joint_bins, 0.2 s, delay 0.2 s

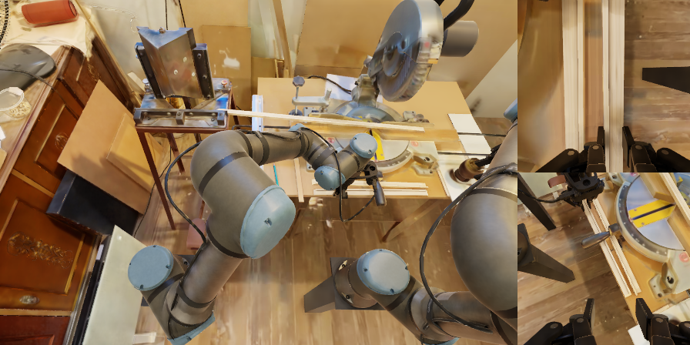R joints -133 -84 -102 -93 111 -112, 268 -609 285, 16 38 -91, 92 -39 0, 48. L joints -139 -123 -94 -53 91 40, 323 -268 20, 0 -1 -100, -100 -1 0, 22. Camera -144 33 978, 49 -1 -87, 1 -100 2

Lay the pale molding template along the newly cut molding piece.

128 128 128 128 128 128 140 128 128 129 127 128 128 0
